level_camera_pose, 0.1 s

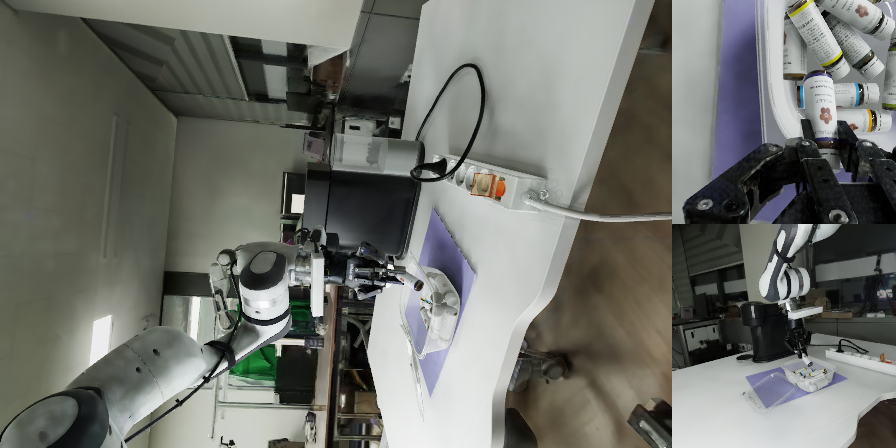R -688 223 363, 19 97 -16, -86 8 -51, 22. Camera 310, -81 10 57, 13 99 0
R328556341519597484414508449022

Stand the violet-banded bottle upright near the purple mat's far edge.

R330541344513599508412515455000
